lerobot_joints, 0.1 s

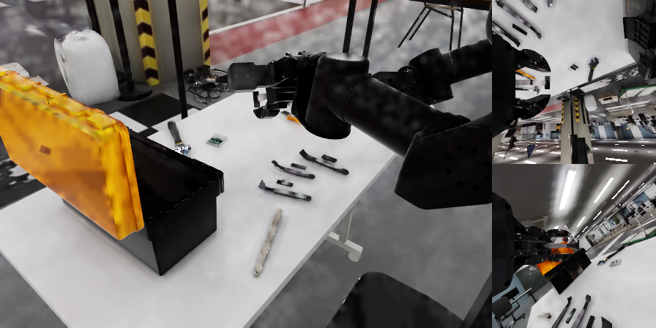R joints 13 -24 20 -86 -131 42 11, 353 -23 207, 63 77 3, -43 39 -82, 15. L joints 12 6 -21 -111 84 11 36, 440 13 181, 73 -38 -56, 43 -38 82, 59. Camera -36 663 544, 51 -65 -57, -79 -62 0
{"right_j1.pos": 12.7, "right_j2.pos": -24.3, "right_j3.pos": 20.0, "right_j4.pos": -86.3, "right_j5.pos": -130.9, "right_j6.pos": 41.9, "right_j7.pos": 11.0, "right_grip.pos": 14, "left_j1.pos": 11.9, "left_j2.pos": 6.5, "left_j3.pos": -20.5, "left_j4.pos": -110.7, "left_j5.pos": 83.7, "left_j6.pos": 11.0, "left_j7.pos": 36.0, "left_grip.pos": 56}

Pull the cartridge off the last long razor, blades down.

{"right_j1.pos": 12.7, "right_j2.pos": -24.3, "right_j3.pos": 20.0, "right_j4.pos": -86.3, "right_j5.pos": -130.9, "right_j6.pos": 41.9, "right_j7.pos": 11.0, "right_grip.pos": 0, "left_j1.pos": 12.1, "left_j2.pos": 6.6, "left_j3.pos": -21.4, "left_j4.pos": -110.7, "left_j5.pos": 83.5, "left_j6.pos": 10.3, "left_j7.pos": 35.8, "left_grip.pos": 57}
